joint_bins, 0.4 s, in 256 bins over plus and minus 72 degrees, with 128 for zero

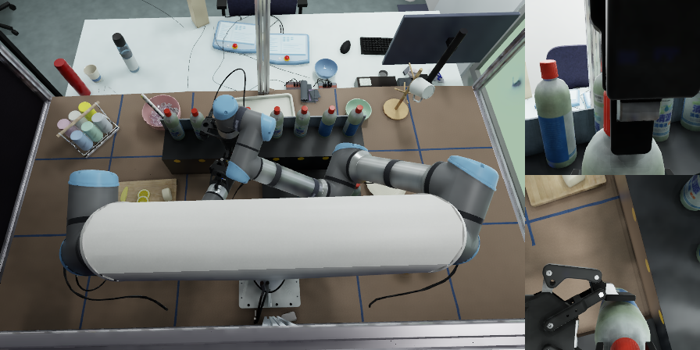R joints 32 -10 88 -127 111 -8, 414 123 382, -1 1 -100, 96 -27 -1, 39. L joints -9 -106 -120 -134 -36 -41, 420 121 314, 88 -33 -34, -35 -94 0, 73. Camera -149 16 1496, 39 0 -92, -3 -100 -1

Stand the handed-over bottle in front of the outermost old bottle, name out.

128 128 128 128 128 128 0 128 128 128 128 128 127 51
